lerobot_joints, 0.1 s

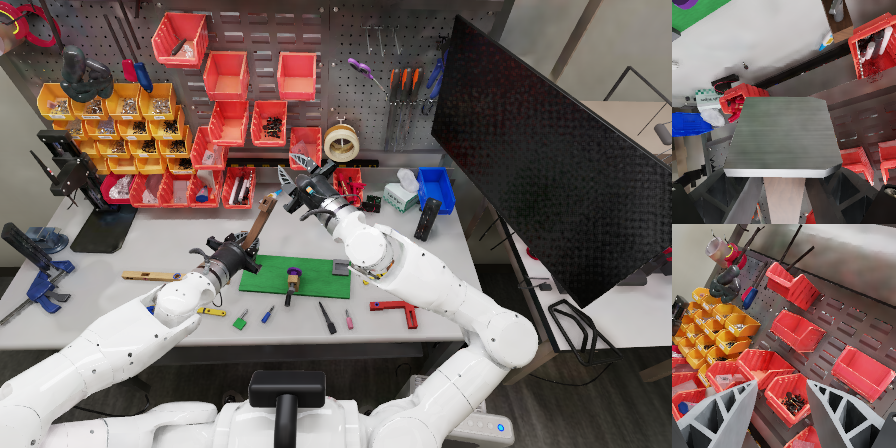R joints 25 -40 11 -113 83 30 -16, 523 34 504, 77 63 6, 51 -68 52, 34. L joints -106 -52 92 -141 53 3 -11, 466 140 298, 88 -32 -35, 41 88 24, 22. Camera -81 -61 1046, 62 -2 -78, 0 -100 3
{"right_j1.pos": 25.0, "right_j2.pos": -39.8, "right_j3.pos": 10.7, "right_j4.pos": -112.9, "right_j5.pos": 82.6, "right_j6.pos": 29.8, "right_j7.pos": -15.6, "right_grip.pos": 44, "left_j1.pos": -106.1, "left_j2.pos": -51.9, "left_j3.pos": 91.5, "left_j4.pos": -140.5, "left_j5.pos": 52.7, "left_j6.pos": 2.9, "left_j7.pos": -11.0, "left_grip.pos": 28}

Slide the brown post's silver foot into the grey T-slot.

{"right_j1.pos": 28.0, "right_j2.pos": -41.3, "right_j3.pos": 10.1, "right_j4.pos": -111.6, "right_j5.pos": 79.5, "right_j6.pos": 32.6, "right_j7.pos": -7.7, "right_grip.pos": 43, "left_j1.pos": -106.7, "left_j2.pos": -51.2, "left_j3.pos": 91.7, "left_j4.pos": -140.7, "left_j5.pos": 58.5, "left_j6.pos": 4.7, "left_j7.pos": -7.3, "left_grip.pos": 0}
